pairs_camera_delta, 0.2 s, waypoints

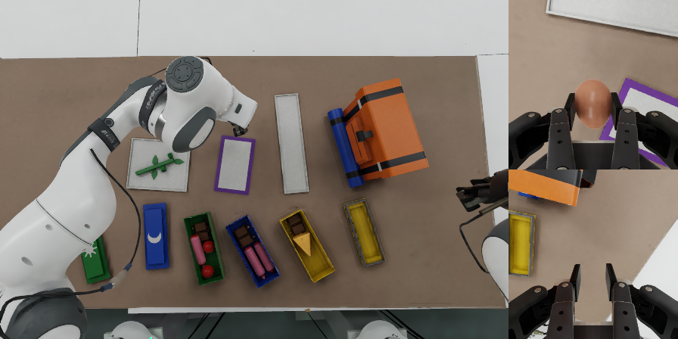R 468 41 601, 13 5 99, 87 -49 -9, 32. L -35 -150 808, 25 4 97, 27 96 -11, 40. Camera 870, -1 -12 -99

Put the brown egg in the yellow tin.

R: position x=+0 y=+0 z=+0 grip=+1 | L: position x=+12 y=+37 z=-14 rotation rx=-0.4 ry=+0.7 rz=-1.0 grip=-40
